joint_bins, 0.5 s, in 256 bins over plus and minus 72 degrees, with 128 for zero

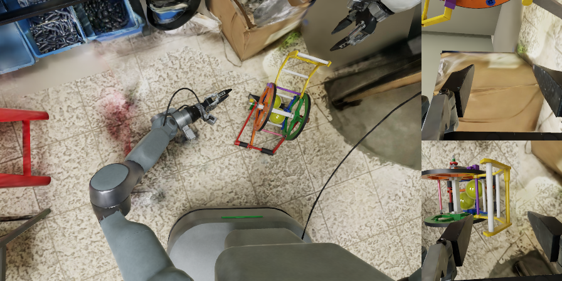R joints 49 72 -126 42 80 -14 -81, 614 -220 469, -14 27 -95, 95 -24 -21, 59. L joints 25 -57 62 -49 42 -23 -48, 526 46 177, 51 -85 -11, -14 4 -99, 60. Camera 293 200 1105, 5 -9 -100, -1 -100 9

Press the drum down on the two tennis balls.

128 128 128 127 128 128 127 151 128 128 128 128 128 128 128 152
